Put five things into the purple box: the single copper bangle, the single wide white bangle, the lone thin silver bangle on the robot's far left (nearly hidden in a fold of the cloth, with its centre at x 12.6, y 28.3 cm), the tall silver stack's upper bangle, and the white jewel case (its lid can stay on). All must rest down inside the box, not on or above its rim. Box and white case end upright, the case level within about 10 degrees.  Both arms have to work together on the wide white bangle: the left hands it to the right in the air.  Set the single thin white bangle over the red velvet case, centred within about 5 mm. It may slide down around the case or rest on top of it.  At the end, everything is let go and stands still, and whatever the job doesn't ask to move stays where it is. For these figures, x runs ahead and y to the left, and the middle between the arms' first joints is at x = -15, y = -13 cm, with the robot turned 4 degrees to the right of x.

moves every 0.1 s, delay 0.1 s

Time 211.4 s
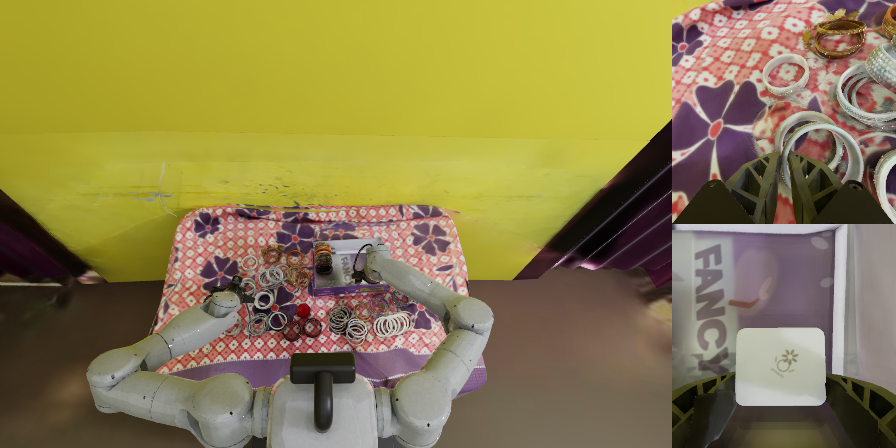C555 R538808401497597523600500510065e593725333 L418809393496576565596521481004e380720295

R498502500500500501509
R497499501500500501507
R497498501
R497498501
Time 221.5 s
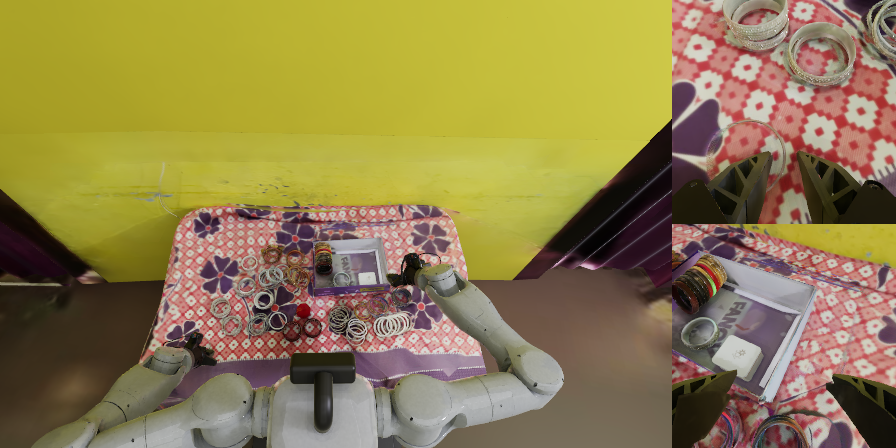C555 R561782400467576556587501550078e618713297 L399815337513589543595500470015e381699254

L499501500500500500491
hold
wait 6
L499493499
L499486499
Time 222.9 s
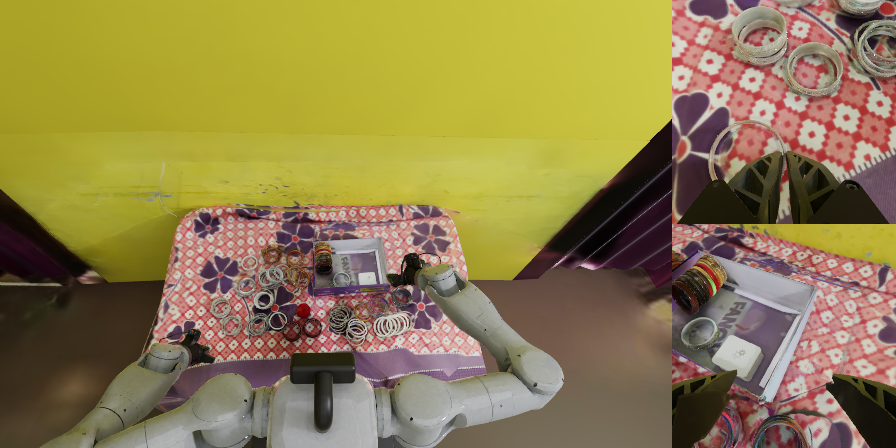C555 R561782400467576556587501550078e618713297 L399807337513590542596500470002e383696249

L505488504
L502495503
L501498501
L500498501
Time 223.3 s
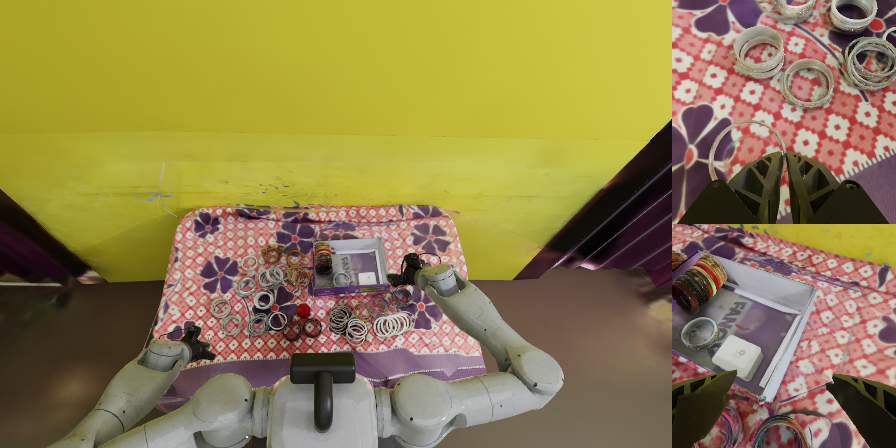C555 R561782400467576556587501550078e618713297 L401802338514589543595500470002e384696248

L500498501
L501498501
L501499501
L500499502
L500499502
L500498501
L501498501
L501498501
L501499501
hold
L500499502
L510496508
L519494514
L538489525
L549486533
L558482539502503499498
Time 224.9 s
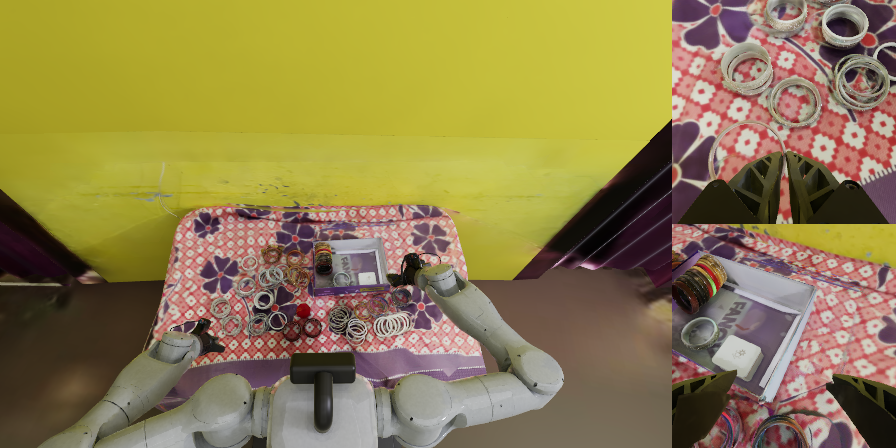C555 R561782400467576556587501550078e618713297 L410800345512590542596500472002e382700254

L558482540502503500498
L559482540
L560482539
L559483539
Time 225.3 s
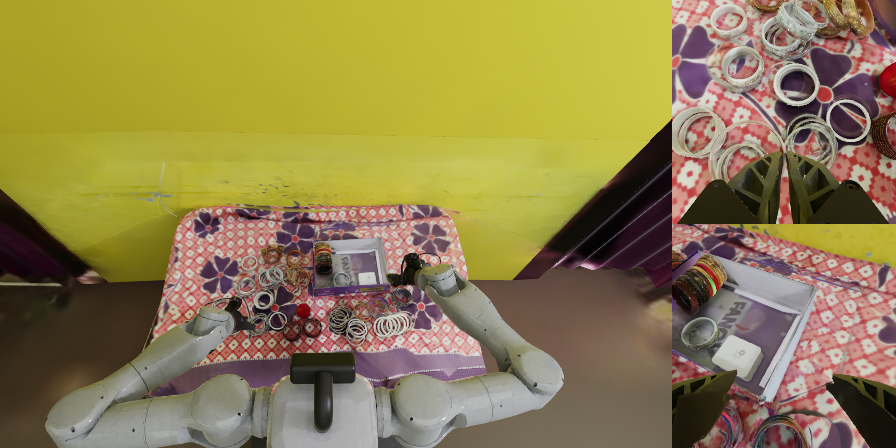C555 R561782400467576556587501550078e618713297 L433794360513590542596500471002e377709275

L558484540501502500498
L558488541
L558491542e530530565
L558495540501501499498e537532559
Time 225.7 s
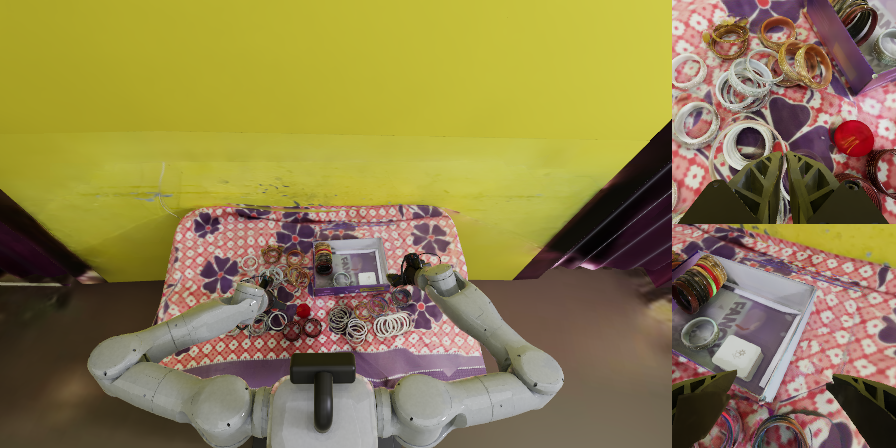C555 R561782400467576556587501550078e618713297 L455790376513590542595501469002e383717304

L560499538
L558499539
L557498540501501500498
L557497540
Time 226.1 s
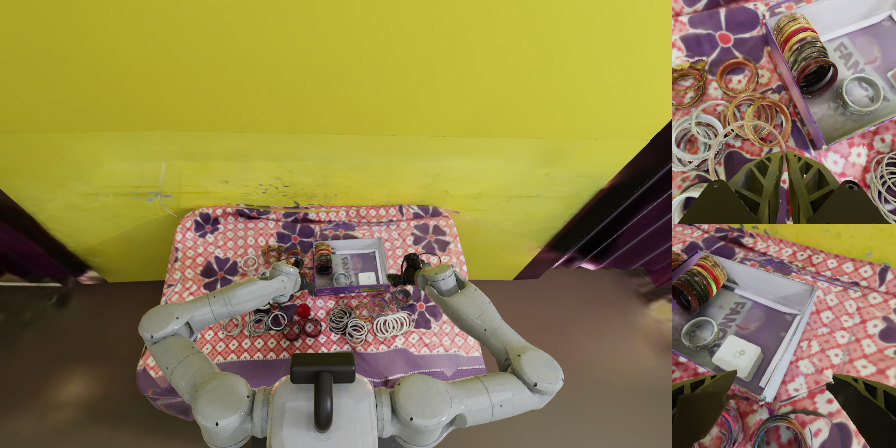C555 R561782400467576556587501550078e618713297 L479790392515589542595500468002e401727327

L556498539e558510534
L556499539e561509528
L556499539
L556502538
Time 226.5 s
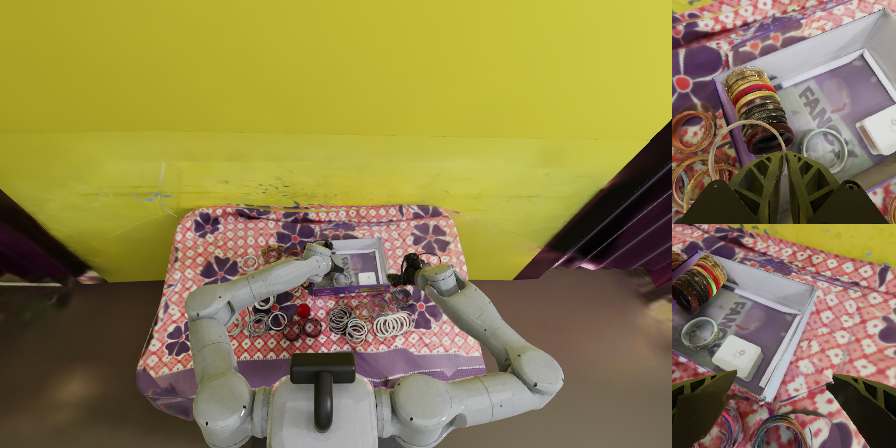C555 R561782400467576556587501550078e618713297 L502790408515589543594500467002e424730341

L555504540500500500498
L540527530
L524547522
L507554509
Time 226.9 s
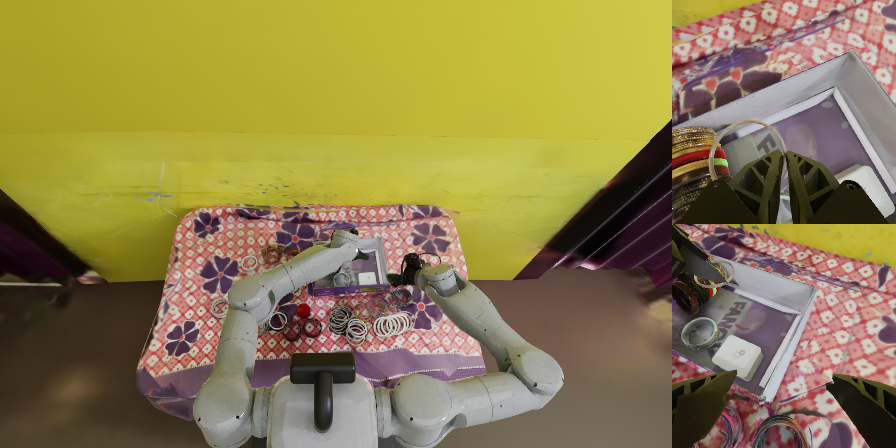C555 R561782400467576556587501550078e618713297 L522796422516589543594500466002e449729346

L500546502
L497531501
L499521499
L501509500500500500514
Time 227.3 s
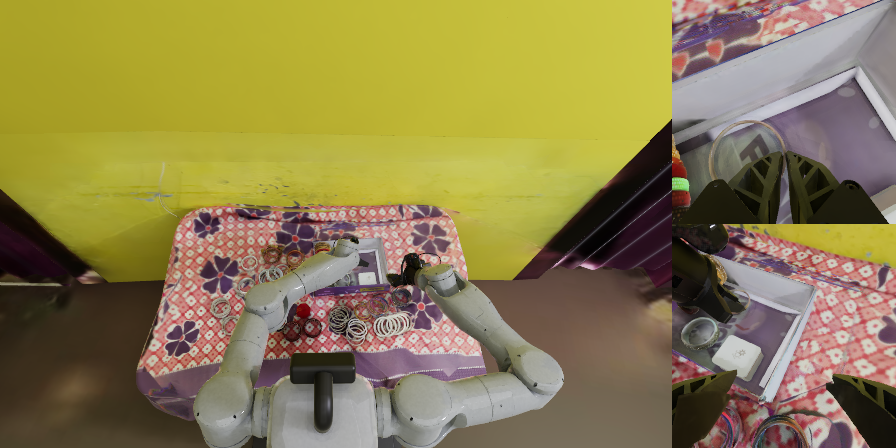C555 R561782400467576556587501550078e618713297 L523812424515589543594500467002e458734344

L501504499500500500509
L501500500500500499505
hold
hold
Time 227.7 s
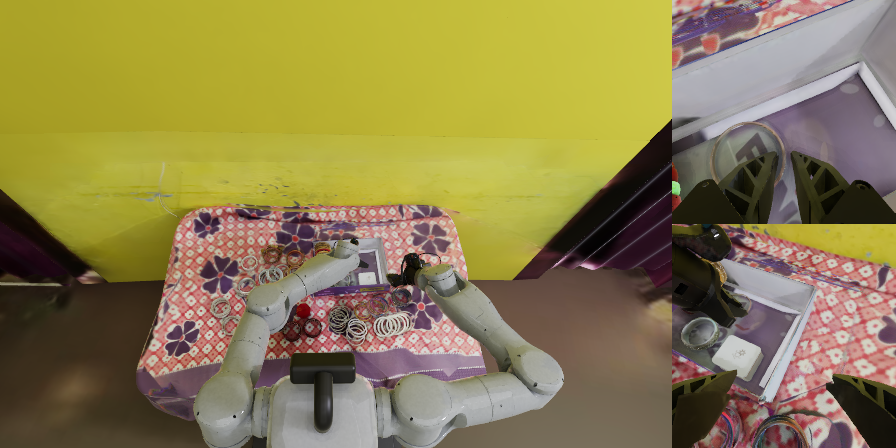C555 R561782400467576556587501550078e618713297 L523814424515589543594500467010e458735343

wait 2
L500488499
L500477498
L499456498
L497441496
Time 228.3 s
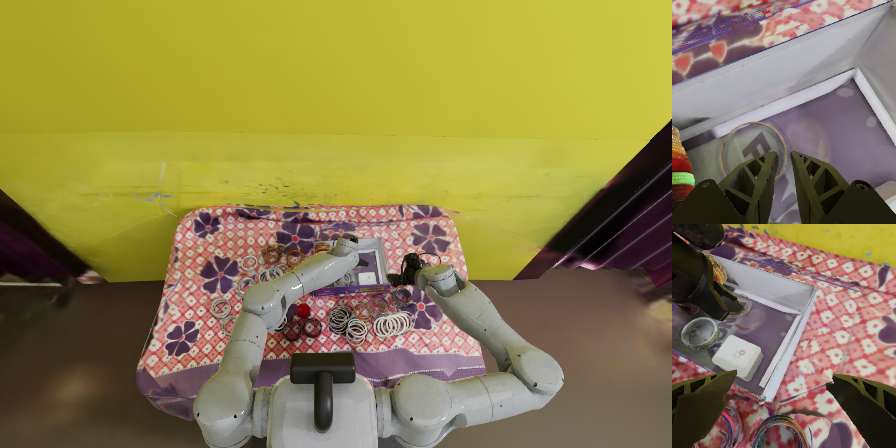C555 R561782400467576556587501550078e618713297 L523808423515590542594500467010e454733344

L477444501502505499500
L459455504502508499500
L439478507501508500511
L437491507501509499511
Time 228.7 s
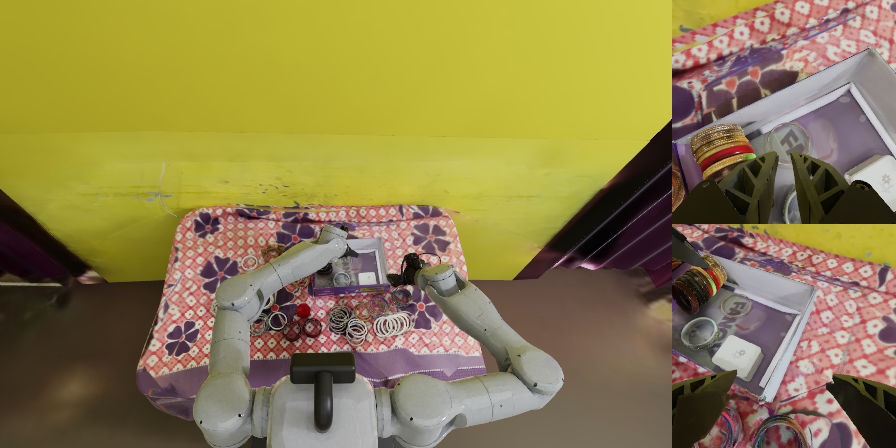C555 R561782400467576556587501550078e618713297 L510789423518589542592500460012e438727345

L431501507500508500507
L432502507500507501500
L432505507500507501500e458481485
L432509507500508500500e463479485
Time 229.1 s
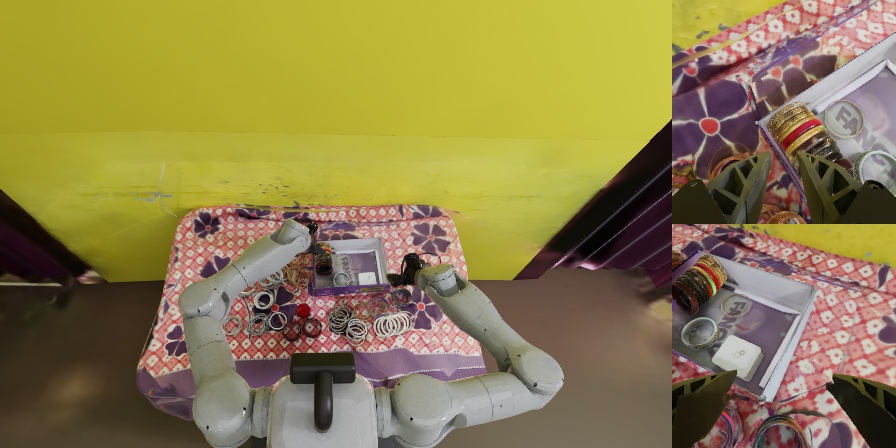C555 R561782400467576556587501550078e618713297 L487789425523588540587499450021e419724341

L438521507501507501500
L446533506500506501500
L464533502499504501500
L473526502500501501500
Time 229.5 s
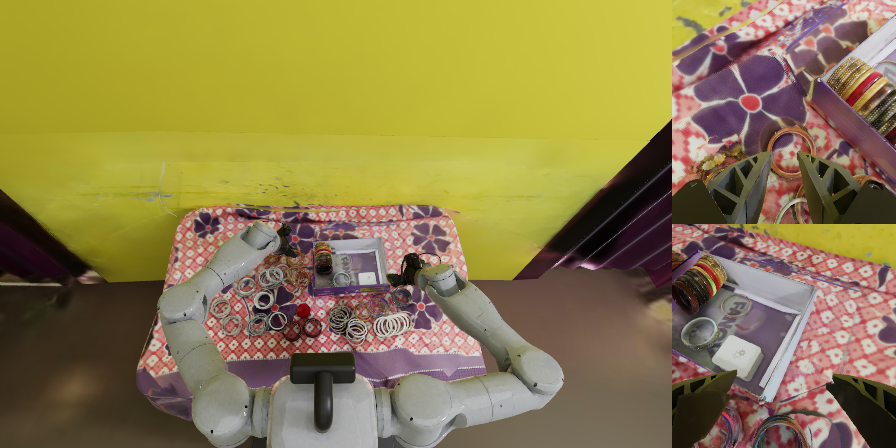C555 R561782400467576556587501550078e618713297 L462798428529588538580500440021e408720335

L489513501
L494506500
hold
hold
